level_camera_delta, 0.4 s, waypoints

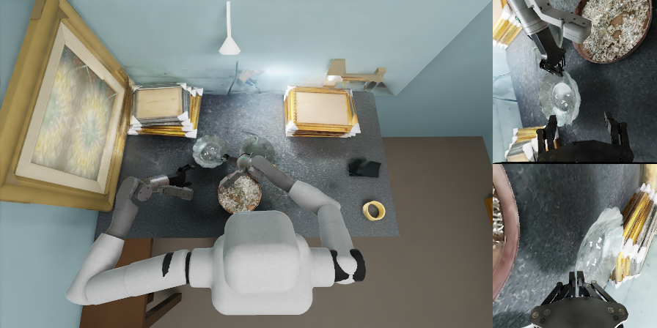R -123 1195 410, -67 65 36, -57 -76 32, 3. L -249 1062 289, 55 74 39, -24 58 -78, 72. Camera 1259, 0 95 31, 100 1 0

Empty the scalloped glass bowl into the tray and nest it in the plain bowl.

R500489503501501501497 L500500500
